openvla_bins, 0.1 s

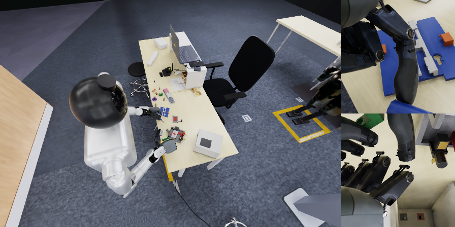R -30 220 1055, -12 8 99, 91 -39 14, 12, tips 22 91 50, 6 134 127, -22 87 78, -43 102 82, -63 120 75. L -109 38 1224, 30 75 59, -72 58 -38, 11, tips 20 -60 64, 13 -124 131, -18 -101 59, -38 -117 63, -56 -130 67. Camera 1081, 0 -56 -83

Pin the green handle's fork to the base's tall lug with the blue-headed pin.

127 123 127 128 125 124 0 128 128 128 128 128 128 128 128 128 128 128 128 128 128 128 128 128 127 128 130 131 0 128 128 128 128 128 128 128 128 128 128 128 128 128 128 128
